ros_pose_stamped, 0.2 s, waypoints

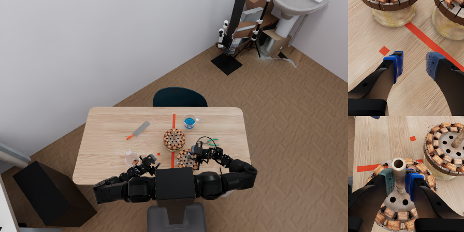R 226 -93 171, 20 79 -58, 97 -24 1, 14. L 217 105 118, 52 -61 -60, -77 -64 -2, 30. Camera -161 -8 1370, 48 -1 -88, -6 -100 -2
right_pose: {position: {x: 0.2255, y: -0.0931, z: 0.1714}, orientation: {x: -0.698, y: -0.550, z: -0.364, w: 0.278}}
right_gripper: {position: 0.0139}
left_pose: {position: {x: 0.2168, y: 0.1049, z: 0.1183}, orientation: {x: 0.809, y: -0.383, z: 0.407, w: 0.182}}
left_gripper: {position: 0.0302}

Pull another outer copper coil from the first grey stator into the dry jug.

right_pose: {position: {x: 0.2207, y: -0.0967, z: 0.1637}, orientation: {x: -0.704, y: -0.553, z: -0.351, w: 0.274}}
right_gripper: {position: 0.0000}
left_pose: {position: {x: 0.2062, y: 0.0652, z: 0.1171}, orientation: {x: 0.803, y: -0.390, z: 0.407, w: 0.194}}
left_gripper: {position: 0.0303}
